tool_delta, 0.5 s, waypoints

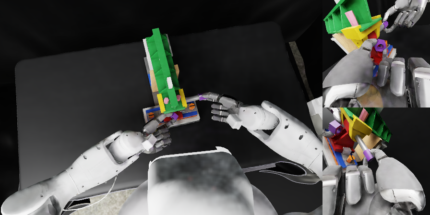R 154 936 263, -95 1 31, 0 -100 2, 21, tips -42 -81 194, -40 -112 195, -23 -78 94, -2 -80 88, 17 -86 79. L 42 956 193, 79 -16 58, 40 86 -30, 29, tips -52 77 190, -52 119 192, -27 82 91, -7 83 86, 12 89 76. Camera 1101, 0 97 23, 100 0 0

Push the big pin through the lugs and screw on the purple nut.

R503500505496500494491t500500500i500500500m500500500r500500500 L500500500500499499492t500500500i500501500
